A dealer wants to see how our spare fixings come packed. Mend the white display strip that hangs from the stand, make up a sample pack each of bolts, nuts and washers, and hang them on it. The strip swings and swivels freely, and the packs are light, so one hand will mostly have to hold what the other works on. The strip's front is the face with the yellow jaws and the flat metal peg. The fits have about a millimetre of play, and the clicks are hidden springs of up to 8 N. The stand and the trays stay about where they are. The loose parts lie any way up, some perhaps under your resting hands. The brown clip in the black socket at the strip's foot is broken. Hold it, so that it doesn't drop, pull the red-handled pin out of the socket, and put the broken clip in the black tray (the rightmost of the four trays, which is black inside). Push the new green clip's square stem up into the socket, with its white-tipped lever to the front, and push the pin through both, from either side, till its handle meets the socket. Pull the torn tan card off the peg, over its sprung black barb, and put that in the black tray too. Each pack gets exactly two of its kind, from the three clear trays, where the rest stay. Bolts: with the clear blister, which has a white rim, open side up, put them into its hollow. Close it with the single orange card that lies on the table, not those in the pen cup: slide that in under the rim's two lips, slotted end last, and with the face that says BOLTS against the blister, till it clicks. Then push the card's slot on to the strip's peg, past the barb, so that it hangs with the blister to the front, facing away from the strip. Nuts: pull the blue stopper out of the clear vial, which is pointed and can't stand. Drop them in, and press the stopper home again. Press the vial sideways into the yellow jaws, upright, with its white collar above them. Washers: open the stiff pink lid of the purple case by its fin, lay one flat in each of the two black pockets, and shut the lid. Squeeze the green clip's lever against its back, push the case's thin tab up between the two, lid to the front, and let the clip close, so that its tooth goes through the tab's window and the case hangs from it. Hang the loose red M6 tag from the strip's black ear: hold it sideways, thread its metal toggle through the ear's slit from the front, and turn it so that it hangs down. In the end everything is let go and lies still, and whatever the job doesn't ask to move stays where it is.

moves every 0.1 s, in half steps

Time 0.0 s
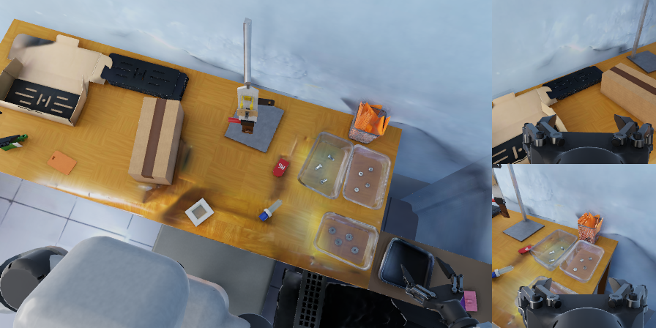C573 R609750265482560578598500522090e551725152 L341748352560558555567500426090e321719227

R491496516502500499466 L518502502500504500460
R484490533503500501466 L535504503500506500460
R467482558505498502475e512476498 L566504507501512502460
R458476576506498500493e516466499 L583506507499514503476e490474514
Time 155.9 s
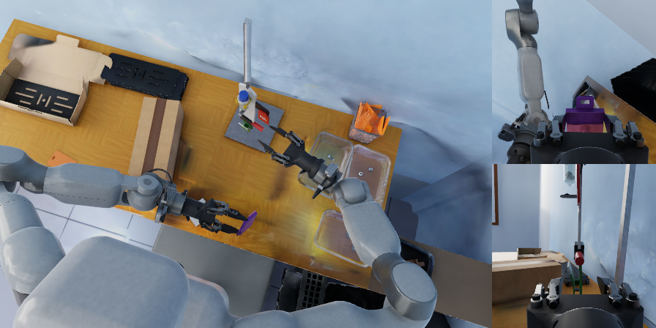C573 R513776358420507560559493580056e587715240 L502778290596515475473579444058e348732311

R471496514502502506500 L521494567458448483490
R483496512 L517502574459450485490
R488494508 L516508577457450485490
R498496505 L512516589457448487490e512562460
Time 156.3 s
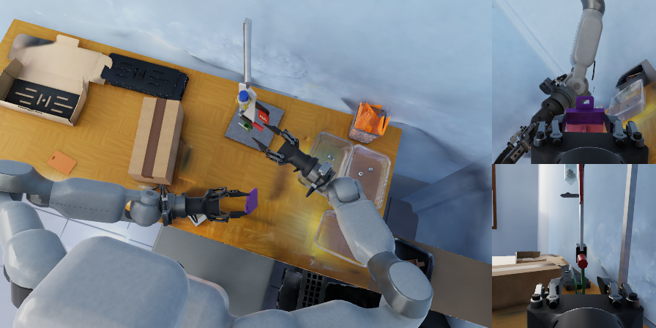C573 R509776360420505560560493580056e586718241 L505778305600502506503561421058e348740305

R499496504e499516490 L510522592458450489490e517566456
R501496504e499520485 L501528601459448493490
R503494501 L493530604458448495490
R504496501 L487536604457448498490
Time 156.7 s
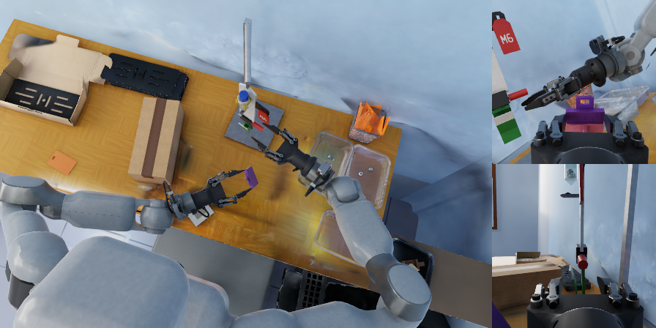C573 R509776360420505560560493580056e586721239 L504786328589506546542531415058e353753297

R504496501 L483538605460448501490e531556462
R503496501 L472540603460450507490e531552462
R503496501e499512490 L461540602459450510490
R503496501e498516488 L463530589465458510490
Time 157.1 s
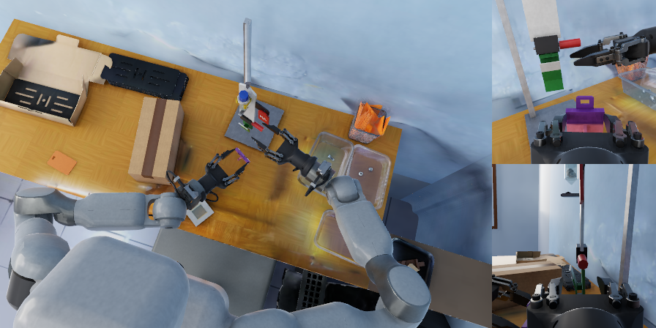C573 R509776360420505560560493580056e586721239 L497796349566529569569511429058e360762292

R504494501 L470524574471466508490
R504496501 L480524564479474507490
R503496501 L494520555487482505490e539524497
R503496501 L505514539494492502490e530516500
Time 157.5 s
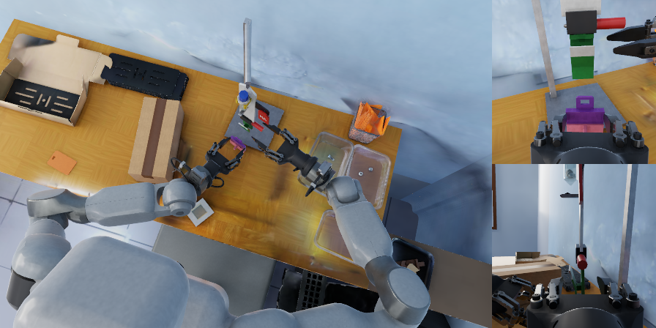C573 R509776360420505560560493580056e585723238 L494801360553542574579505439058e366766292

R503496501 L510510528
R503496501e498514488 L508508516
R503496501e498516488 L508500512
R503496501 L504496505
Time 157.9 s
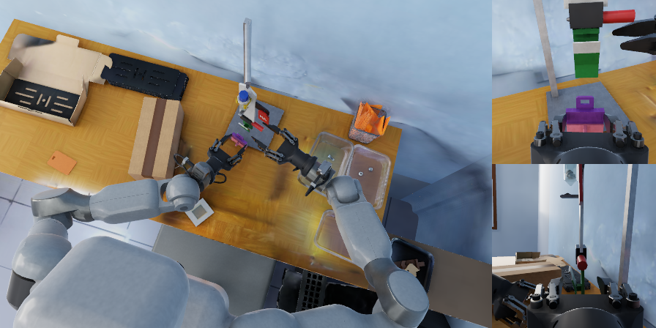C573 R509775360420505560560493580056e585724237 L495803363553543574580506440058e369767292

L503494503
R503496501 L503494501
R503496501 L503494501
R504496501 L503494501
R503496501 L503494501
L503494501
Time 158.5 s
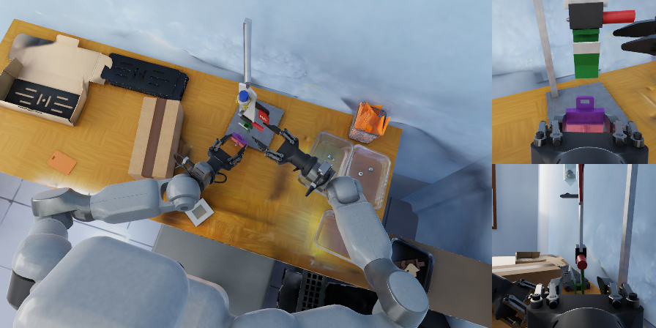C573 R509775360420505560560493580056e585725236 L496803363553542574580506440058e369767292

L503496501
hold
hold
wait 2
R489500510499498498500 L508496510
